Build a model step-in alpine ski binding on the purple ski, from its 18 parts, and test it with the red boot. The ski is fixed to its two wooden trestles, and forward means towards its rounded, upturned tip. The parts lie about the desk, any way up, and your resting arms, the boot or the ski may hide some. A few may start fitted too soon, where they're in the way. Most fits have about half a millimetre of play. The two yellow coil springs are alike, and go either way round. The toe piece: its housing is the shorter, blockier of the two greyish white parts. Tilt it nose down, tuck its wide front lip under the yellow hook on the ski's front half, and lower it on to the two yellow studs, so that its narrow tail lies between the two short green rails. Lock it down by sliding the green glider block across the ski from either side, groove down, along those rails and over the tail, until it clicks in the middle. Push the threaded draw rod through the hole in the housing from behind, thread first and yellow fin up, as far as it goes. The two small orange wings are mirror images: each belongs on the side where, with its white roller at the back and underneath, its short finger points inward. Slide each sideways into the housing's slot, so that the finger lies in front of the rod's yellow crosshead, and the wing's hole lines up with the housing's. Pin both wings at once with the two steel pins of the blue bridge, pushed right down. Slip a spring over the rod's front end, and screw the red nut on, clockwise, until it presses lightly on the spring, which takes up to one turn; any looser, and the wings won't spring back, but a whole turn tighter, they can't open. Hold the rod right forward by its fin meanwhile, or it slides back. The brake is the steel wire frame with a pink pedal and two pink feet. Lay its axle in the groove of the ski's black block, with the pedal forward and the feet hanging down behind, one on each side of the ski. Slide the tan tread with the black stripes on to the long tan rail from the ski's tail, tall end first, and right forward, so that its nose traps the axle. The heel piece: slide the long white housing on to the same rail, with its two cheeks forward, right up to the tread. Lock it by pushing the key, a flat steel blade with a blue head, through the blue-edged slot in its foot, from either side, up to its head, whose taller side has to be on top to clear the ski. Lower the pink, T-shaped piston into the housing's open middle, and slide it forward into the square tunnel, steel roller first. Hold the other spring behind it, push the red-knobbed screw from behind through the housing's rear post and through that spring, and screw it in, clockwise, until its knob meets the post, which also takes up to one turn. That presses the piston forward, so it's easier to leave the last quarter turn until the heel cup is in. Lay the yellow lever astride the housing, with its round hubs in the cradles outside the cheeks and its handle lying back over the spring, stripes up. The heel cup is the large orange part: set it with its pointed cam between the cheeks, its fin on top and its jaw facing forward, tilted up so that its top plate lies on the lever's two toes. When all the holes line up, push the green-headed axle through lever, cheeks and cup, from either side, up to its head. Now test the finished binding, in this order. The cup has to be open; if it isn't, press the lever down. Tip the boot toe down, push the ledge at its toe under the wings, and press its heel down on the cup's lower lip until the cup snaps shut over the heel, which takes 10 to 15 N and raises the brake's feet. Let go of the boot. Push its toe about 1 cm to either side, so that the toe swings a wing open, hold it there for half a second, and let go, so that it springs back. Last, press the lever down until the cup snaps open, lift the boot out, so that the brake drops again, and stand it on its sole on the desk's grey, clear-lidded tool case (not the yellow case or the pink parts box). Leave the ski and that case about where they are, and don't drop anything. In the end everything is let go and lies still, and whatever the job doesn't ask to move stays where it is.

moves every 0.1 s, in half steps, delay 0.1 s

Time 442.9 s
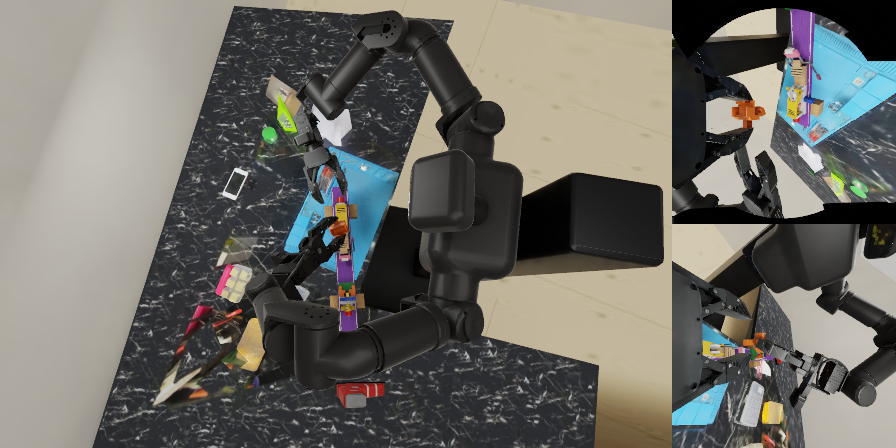C579 R498744315535525410408530473067e541681407 L504751299552559562460453579053e492649224

L505494513
L504496510501502498500e496512490
L504496510502502496500e495514485
L503496512
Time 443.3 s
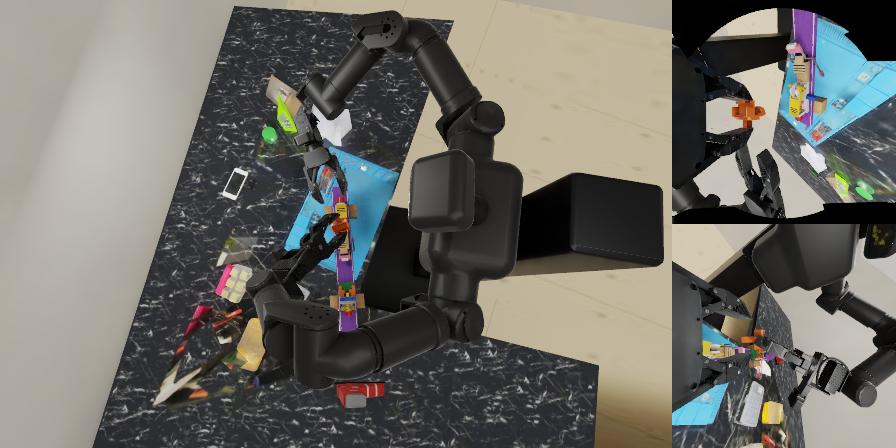C579 R498744315535525410408530473067e541681407 L505751301554558561460453579053e492650224

L502496510
L500498504
hold
hold
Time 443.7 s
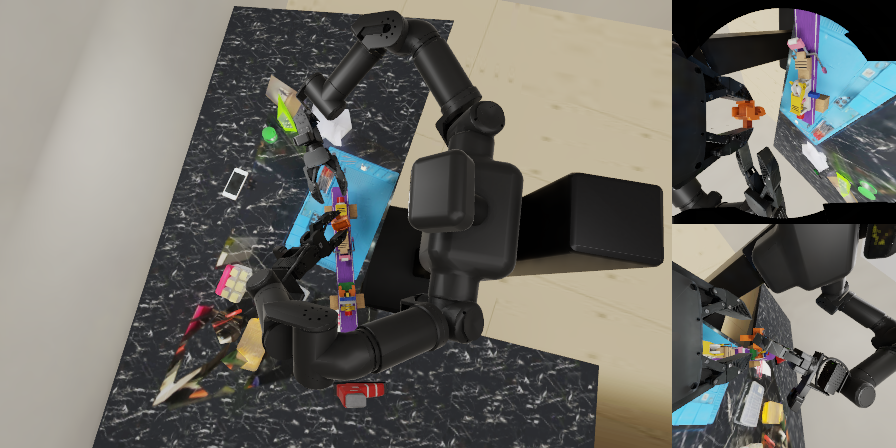C579 R498744315535525410408530473067e540681406 L506750303554557562460453578053e491651224

hold
R510506476
R518512458
R517508466
R514508473501498498500
R512508472
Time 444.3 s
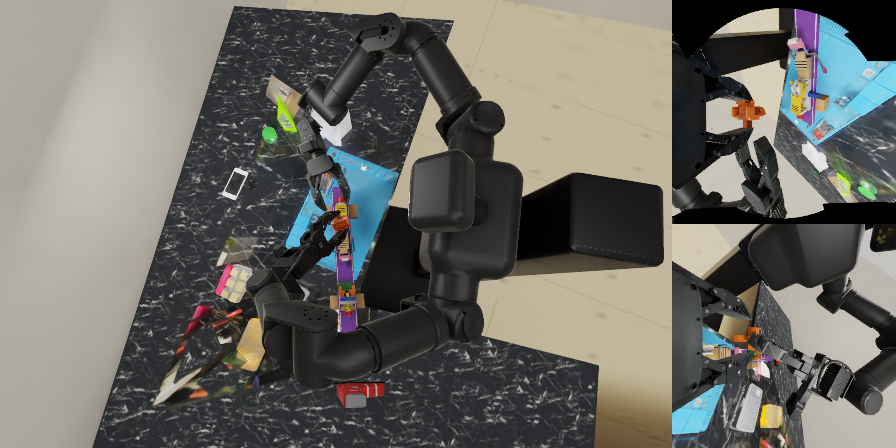C579 R501746308534525410408530473067e539682406 L506750303554557562460453579053e491651224

R514508471
R511508479
R509506484
R506504485
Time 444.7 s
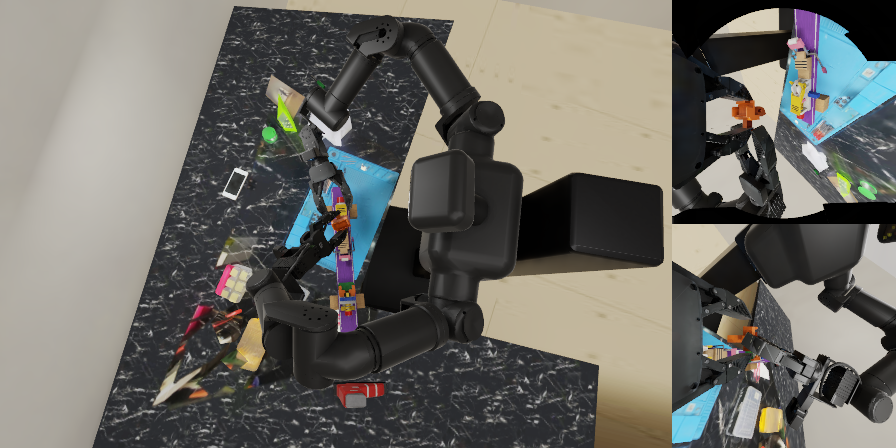C579 R503747304535525410409530473067e538682405 L506750303554557562460453579053e491651224

R506504485
R507504488
R507504488
R505504487
